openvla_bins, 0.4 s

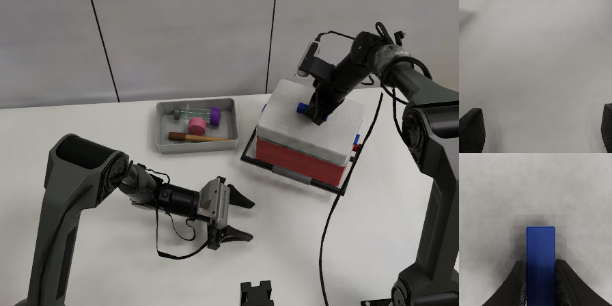R 185 -98 1033, -34 40 85, 40 -75 52, 16. L 38 144 987, 90 30 30, -7 80 -59, 71. Camera 919, 0 -59 -81

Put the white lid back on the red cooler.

128 127 128 127 128 129 0 128 128 128 128 128 128 184
